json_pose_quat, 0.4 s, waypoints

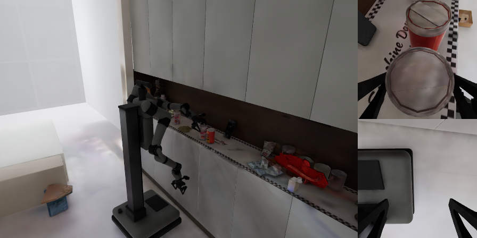R 180 -271 -429, 8 0 -100, 0 -100 0, 89. L 423 -297 87, 7 -76 -64, -100 -9 0, 90. Base. Camera -949 -1527 849, 63 70 -34, 75 -67 0
{"right": {"position": [0.180, -0.271, -0.429], "rotation": [0.002, 0.999, -0.001, 0.038], "gripper": 0.089}, "left": {"position": [0.423, -0.297, 0.087], "rotation": [0.285, 0.669, -0.612, 0.311], "gripper": 0.090}, "base": [0.000, 0.000, 0.000]}

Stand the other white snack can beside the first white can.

{"right": {"rotation": [0.001, 0.999, 0.000, 0.038]}, "left": {"position": [0.422, -0.226, 0.151], "rotation": [0.289, 0.664, -0.611, 0.319]}}
